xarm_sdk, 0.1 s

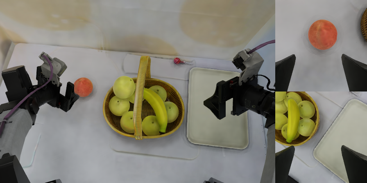R 265 -235 232, 62 49 -61, 47 -86 -21, 86. L 345 229 91, 66 -48 -58, -54 -84 8, 85. Camera 3 4 864, 40 -2 -92, -1 -100 2
right.set_servo_cartesian([265.4, -234.6, 232.2, -161.4, -49.7, 14.5])
right.set_gripper_position(841)
left.set_servo_cartesian([345.4, 229.2, 91.4, 172.3, -54.1, -26.7])
left.set_gripper_position(828)

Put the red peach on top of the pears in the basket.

right.set_servo_cartesian([267.2, -231.3, 246.5, -161.5, -52.1, 15.8])
right.set_gripper_position(846)
left.set_servo_cartesian([338.5, 226.1, 76.4, 170.7, -52.3, -25.4])
